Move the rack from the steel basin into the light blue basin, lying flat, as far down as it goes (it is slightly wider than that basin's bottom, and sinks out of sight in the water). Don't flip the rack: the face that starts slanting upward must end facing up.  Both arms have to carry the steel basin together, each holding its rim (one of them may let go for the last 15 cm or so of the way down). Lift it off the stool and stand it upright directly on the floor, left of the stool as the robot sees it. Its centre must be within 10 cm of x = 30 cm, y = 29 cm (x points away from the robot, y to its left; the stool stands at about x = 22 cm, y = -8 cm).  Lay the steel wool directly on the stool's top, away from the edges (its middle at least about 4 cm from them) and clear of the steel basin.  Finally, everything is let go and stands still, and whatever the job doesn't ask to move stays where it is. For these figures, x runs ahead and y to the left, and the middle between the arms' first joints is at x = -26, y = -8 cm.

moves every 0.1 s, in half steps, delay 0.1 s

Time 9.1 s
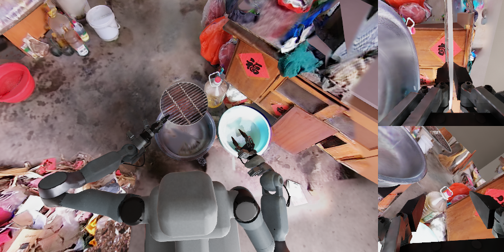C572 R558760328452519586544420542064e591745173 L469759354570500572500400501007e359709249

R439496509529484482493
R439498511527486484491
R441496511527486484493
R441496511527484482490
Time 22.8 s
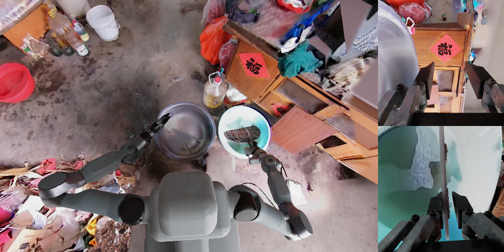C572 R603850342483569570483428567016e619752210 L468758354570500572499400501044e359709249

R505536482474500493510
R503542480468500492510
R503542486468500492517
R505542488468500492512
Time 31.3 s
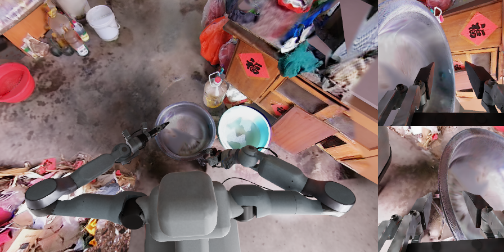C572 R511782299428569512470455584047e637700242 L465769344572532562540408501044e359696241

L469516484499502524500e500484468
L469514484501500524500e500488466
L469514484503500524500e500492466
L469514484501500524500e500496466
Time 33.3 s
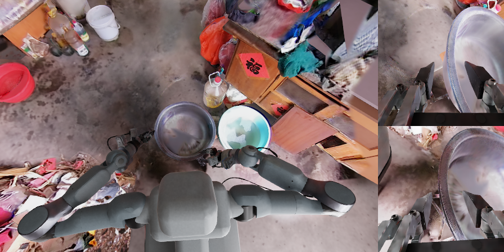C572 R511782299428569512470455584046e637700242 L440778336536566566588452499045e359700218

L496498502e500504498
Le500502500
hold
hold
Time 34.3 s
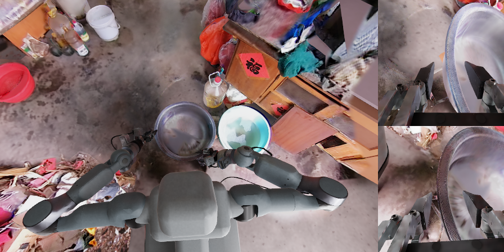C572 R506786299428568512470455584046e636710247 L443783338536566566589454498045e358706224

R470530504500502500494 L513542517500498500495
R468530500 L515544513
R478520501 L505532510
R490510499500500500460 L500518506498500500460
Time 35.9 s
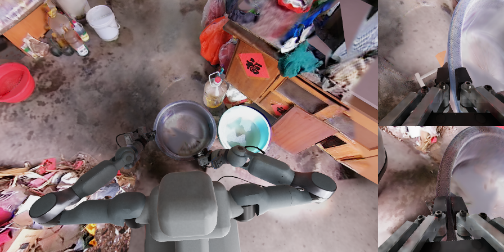C572 R499786299428569511471456585006e635721253 L447786341536567565588453499007e357711230

R504498504 L496496504
R502498504 L496496504
R502500506 L494498506
R502500506 L494498506
R502498506 L494496504
R502498504 L494496506
R502498506 L494498506
R502498506 L494498506
R502498506 L494496504
R471498508 L465496508
R443498511 L435498510
R431494512 L423498514
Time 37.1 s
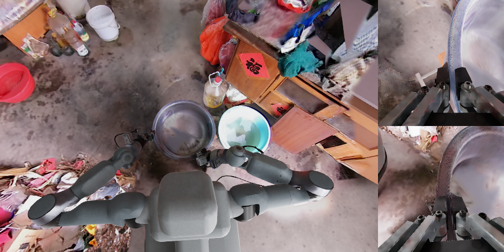C572 R496786299429569511470456585006e633726256 L444785341536566565588453498006e358709227

R431496512 L423498514
R427496512 L419500513
R431496510 L423500512
R431496510 L423500512
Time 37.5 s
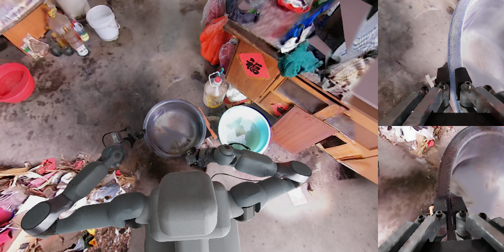C572 R482786301429569511470456585006e623744270 L430785343536566566588453498006e358703221

R427496510 L419500511
R431496510 L421500511
R431496510 L421500511
R427496512 L419498511
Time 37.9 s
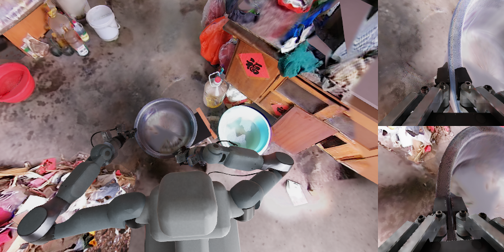C572 R468786302428568510470456585006e610750284 L417785344537566565588453498006e359699217

R433498516506502498496e438314669 L419498509
R438504524508502494496e418348635 L419498511
R438506524508500494496 L417500511
R439504521 L421500509
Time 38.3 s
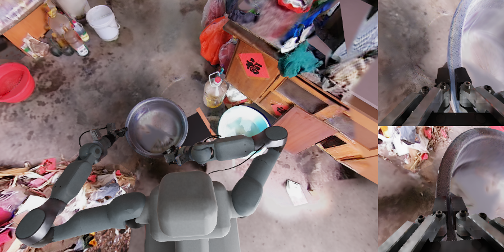C572 R454785302427568510471456585006e598727310 L403785346537566566588453498006e360698215

R435502518e421466552 L419498509
R431500518e417464547 L417498509
R435500520 L419498511
R435500520 L419498511
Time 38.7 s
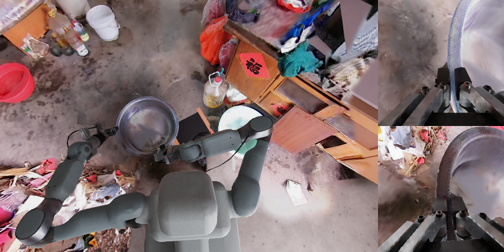C572 R440786304428568511470456584006e581721320 L389786347537566565588453498005e360698215

R431498518e422480526 L417496511
R431498518e423470524 L417494511
R433498520 L419494513
R429500518 L415496513
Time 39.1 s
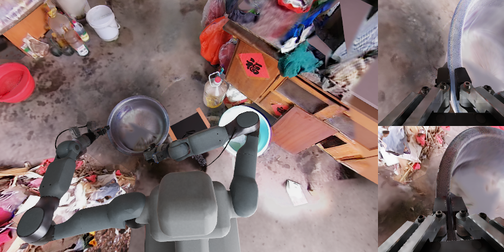C572 R426786306428569511470455584006e566718325 L375786348537566565588453498005e359699217

R433498516e427472512 L419496511
R447524515e437472508 L435522508
R461550516 L447546509
R477544509 L466542502
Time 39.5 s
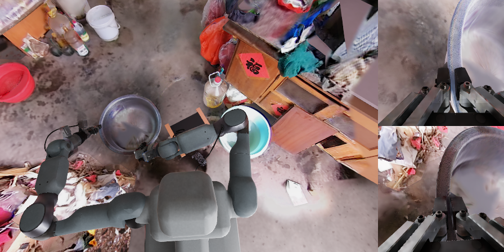C572 R415789308428568511471455584006e553715327 L363789350536566566589454498005e358702220

R492548506 L480548499
R498560506e480508499 L488558503
R500576502e480516499 L490576499
R500546502 L490546497
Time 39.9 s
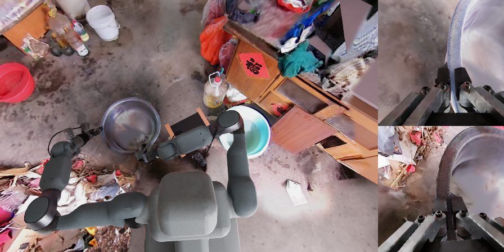C572 R413800308428568512471455584006e549719327 L361800351536566566588453498005e358707225

R498546504 L488542499
R498560506 L488554501
R500576502 L490576497
R500548502 L490546497
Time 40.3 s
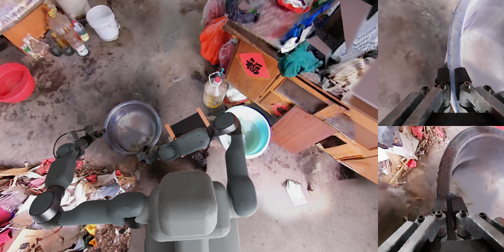C572 R413812308428568512471455584006e546724326 L361812351536566566588453498005e357711229

R500546504e501542490 L490542499
R498558506e503556486 L490554501
R502576500 L492576498
R502548500 L492546498
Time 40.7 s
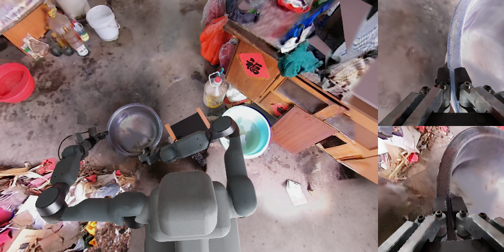C572 R413823308428568512470455584006e545732324 L361823351536566566589454498005e358717234

R500546504 L488542499
R498560506e503558478 L488554503
R500578502e508574470 L490574499
R500548500 L490546495
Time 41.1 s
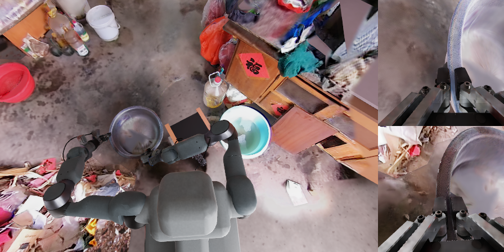C572 R412835308428568512470454584006e545740321 L361835351536566566589453498005e359723238

R500516504498502500540 L488512499
R498498506500500500540 L490494503
R500498504500500500533 L494494504
R500500502500500500514 L498492504
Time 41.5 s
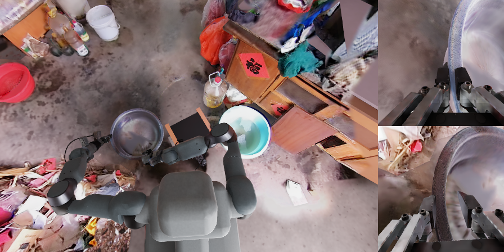C572 R413839308428569512471455584037e545745319 L360839350535567565589454499007e360727240

L498492504502498500494
L498492504502498500493
L500492504502500498492
L502494504502500498491
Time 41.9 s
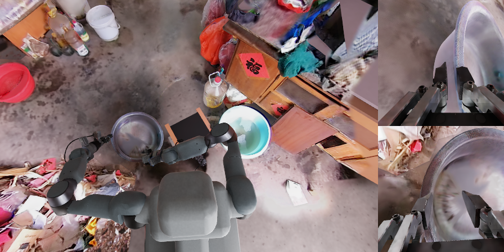C572 R413838309428569512471455584045e545745319 L359839350535567565589454500011e359726240

L500494504502500500490
L498496504
R509474486 L498498504
R519448475 L498502504
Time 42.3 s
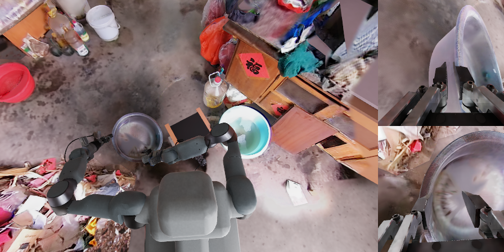C572 R413838308428569512471455584045e546744319 L360839350535567566589454499010e359727240

R520436469e542496502 L498504504
R533446480e552496501 L494534502500488500491
R547454489 L492560502500476500491
R546464497 L498564496498478498491
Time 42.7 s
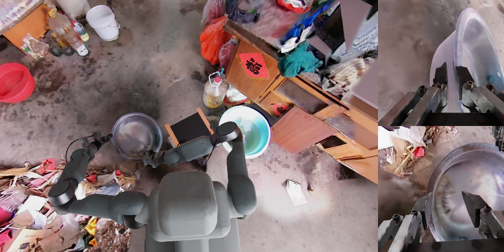C572 R419828305428569512471455584045e553743320 L357843351530566569589455505009e360729241

R522478497 L504566496498478498493
R506494496 L496572500500474500493
L496564496500478500494e514544499
L498562496500484500494e518548503
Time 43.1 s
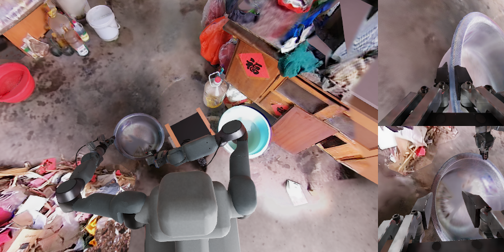C572 R423824304428569511470455584045e558740321 L357856351518567572587454520007e362736242

L494564502500486500495
L490568499500488500495
Re496488506 L488546497500492502495
Re494488506 L486526495
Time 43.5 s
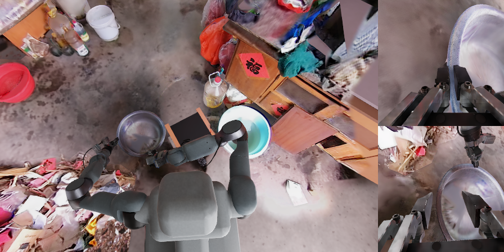C572 R423824305428569512471455584045e558740321 L358868351514566574584453526006e366745244

L500500500500500500495
R500500500 L500500500
hold
L498502498
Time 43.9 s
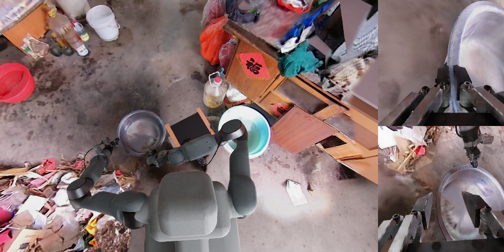C572 R423824305428569512471455584045e558738321 L359868352514565575584452526006e367746245

hold
hold
L496502498500500502540
L496502498500500502540
L498502498500500500533
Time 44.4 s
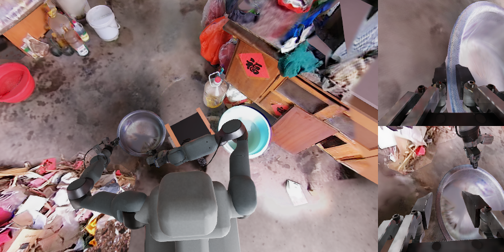C572 R423824305428569512471455584045e558738321 L358868352513565575584453526022e367746245

L498502498500500500514
hold
hold
hold
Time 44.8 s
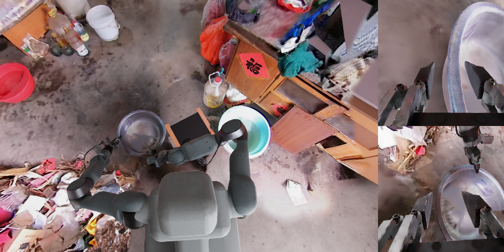C572 R423824305428569512471455584045e558738321 L358868352514565575584452526044e366745244

hold
L483468485
L466432472
L471428450
L500446434
L523480453
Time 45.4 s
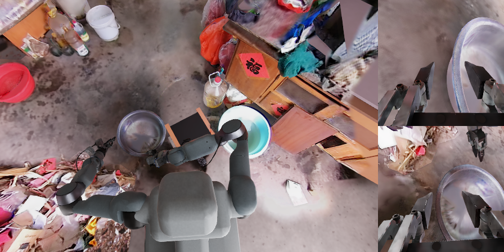C572 R423824305428569512471455584045e558738321 L352857345512565575584453527045e362736239

L517498481
L508500498
hold
hold
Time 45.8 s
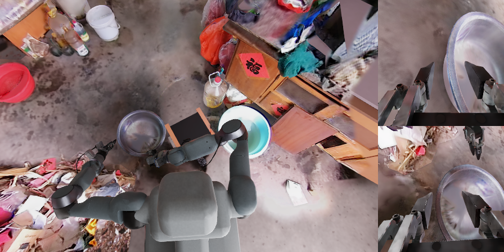C572 R423824305428569512471455584045e558738322 L354855341513565575584453526045e360731236

hold
R523510483504490494500
R546522467511480491500
R552524463509480488500
R554526461509480488500
R554524461511478489500
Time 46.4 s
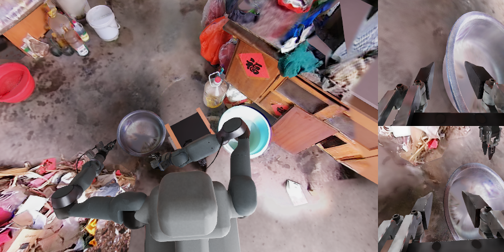C572 R431828300431572508458452577045e559733323 L354855341514565575584453526045e360731236

R554524461509480488500
R554522465511478489500
R558526463511476487500
R552524467509480488500e508488502
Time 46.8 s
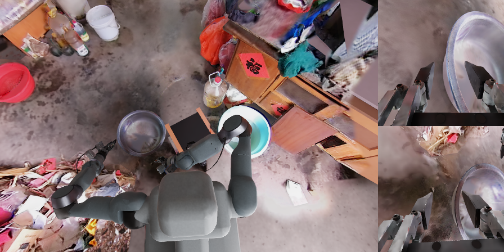C572 R441833293436577504443450566045e559728324 L354855341513565575584453526045e360731236

R552524471509478488500e510490501
R562528474511476487500
R551522481509482488500
R551522485511480489508
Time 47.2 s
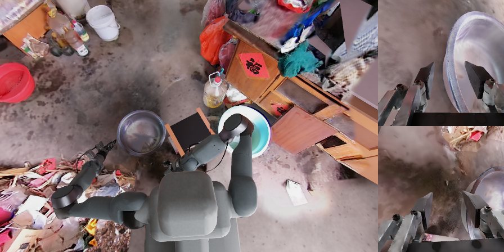C572 R452838287443582500430451552045e560724325 L354855341513565575584453526045e360731236

R559526487513474487508e502482502
R548522493509482488506e512496499
R548522499509482488508
R558528501511474487507
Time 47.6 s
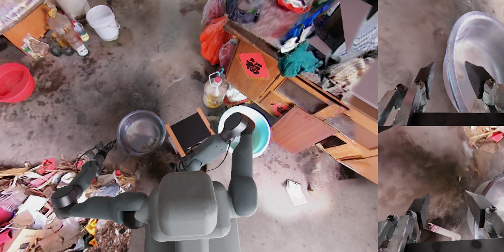C572 R462842286449586498419453537053e560720326 L354855341513565575584453526045e360731236

R546522503509482490505e510494499
R545522511511482491509e520502497
R557528511511478487508
R547522511509482488505
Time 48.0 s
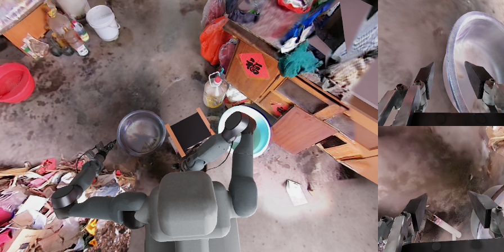C572 R472847286456590497412457519063e561718326 L354855341513565575584453526045e360731236

R545522519511482489510e512496499
R555526523513476487509e518500497
R545522521509484490507
R545524521509482490510
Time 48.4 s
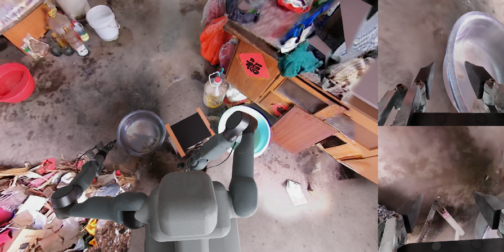C572 R482852289464593498407464502073e562716326 L354855341513565575584453526045e360731236

R557528527513476487509e510498499
R549524525511482489506e520508497
R547522521509484488509
R555528521511476487507
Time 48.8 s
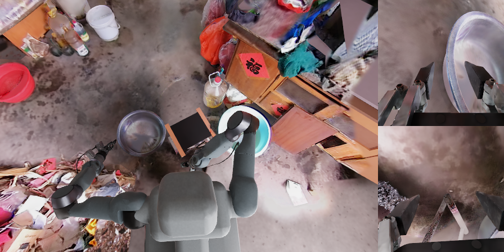C572 R491856294471596501405471486083e563715326 L354855341513565575584453526045e360731236

R547522521511482489505e514506497
R547522523511482489506e524514495
R553528521511478489506
R545524519509484490500
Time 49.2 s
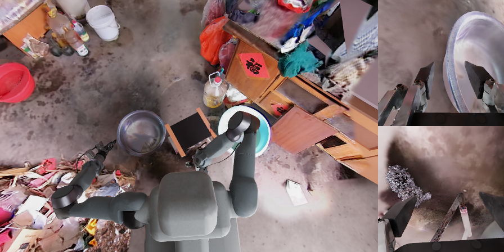C572 R501861298478597504407481469091e564716326 L354855341513565575584453526045e360731236

R547522521509484488500e512510497
R547522523511480489500e518514495
R545522519511484491500
R528514508504490494500
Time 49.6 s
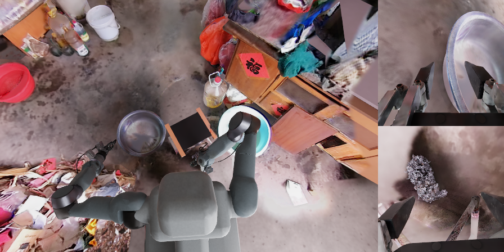C572 R510865302484598509411490455094e565717325 L354855341513565575584453526045e360731236

R524512507504492494500e518512495
R521512511506490494500e524516493
R522512507504494496500
R516508507502494496500
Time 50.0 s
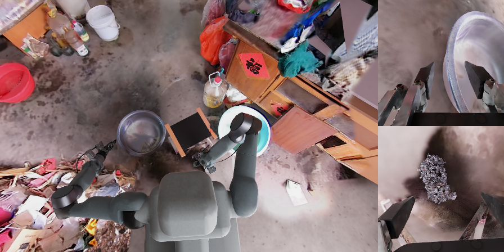C572 R515868304488599512414495449094e567719325 L354855341513565575584453526045e360731236

R518508507502494496500
R514506507504494496500e520512493
R510506507e525514491
R508506502500498498500
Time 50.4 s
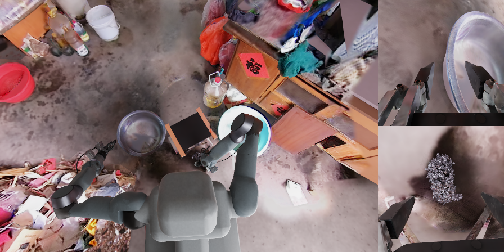C572 R518869305490599513417499445094e569720324 L354855341513565575584453526045e360731236

R508504504
R508504506502496498500
R508504504e516510495
R504502502e516510495
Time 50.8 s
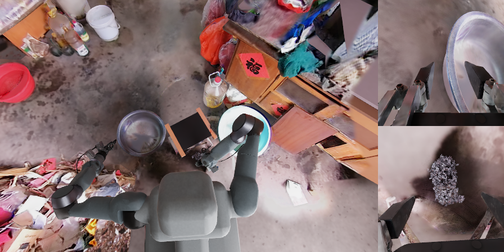C572 R519870306490599514418500443094e570721324 L354855341513565575584453526045e360731236

hold
hold
hold
hold
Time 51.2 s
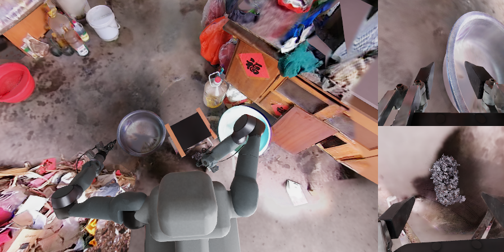C572 R520870306490599514418500443094e571722323 L354855341513565575584453526045e360731236

R491528510502498500500
R483556517502494500500
R485548513
R491550516e503548488
R491564514e507562482
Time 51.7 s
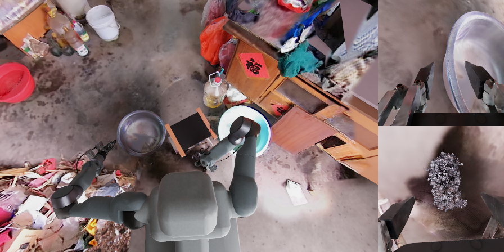C572 R517878308490598514420501440094e568728323 L354855340513565575584453526045e360731236

R496548508
R498528506
R492522506
R496520502e511522489
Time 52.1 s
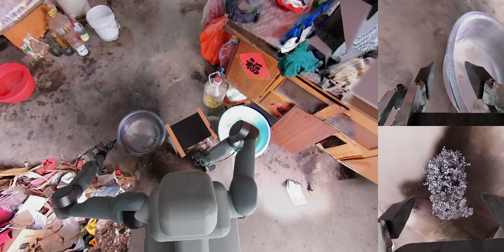C572 R517887310490598514419501441094e569736320 L354855340513565575584453526045e360731236

R498512502e517518489
R500504502500500500460
R498500502500500500460
R500500502500500500460
